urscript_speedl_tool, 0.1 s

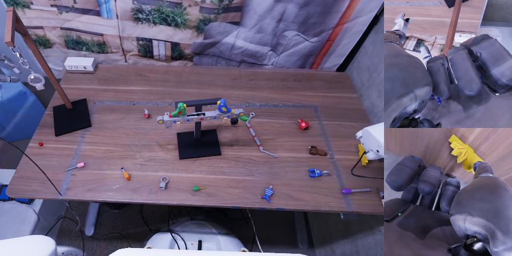R 678 799 475, 2 97 25, -98 -2 18, 36, tips -51 -141 240, -48 -187 240, -19 -135 143, 4 -133 146, 21 -137 140. L -550 538 582, 50 86 8, -36 13 92, 30, tips -81 147 216, -82 188 217, -35 141 113, -14 141 110, 7 145 107. Camera 881, 0 81 58, 100 0 0

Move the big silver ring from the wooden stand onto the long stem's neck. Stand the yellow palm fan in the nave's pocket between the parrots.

speedl(in_tool([0.000, 0.000, 0.000, 0.00, 0.00, 0.00]), a=5) # right
rq_move(160) # right
set_thumb([0.000, 0.000, 0.000]) # right
set_index([0.000, 0.000, 0.000]) # right
set_middle([0.000, 0.000, 0.000]) # right
set_ring([0.000, 0.000, 0.000]) # right
set_little([0.000, 0.000, 0.000]) # right
speedl(in_tool([0.000, 0.000, 0.000, 0.00, 0.00, 0.00]), a=5) # left
rq_move(174) # left
set_thumb([0.000, 0.000, 0.000]) # left
set_index([0.000, 0.000, 0.000]) # left
set_middle([0.000, 0.000, 0.000]) # left
set_ring([0.000, 0.000, 0.000]) # left
set_little([0.000, 0.000, 0.000]) # left
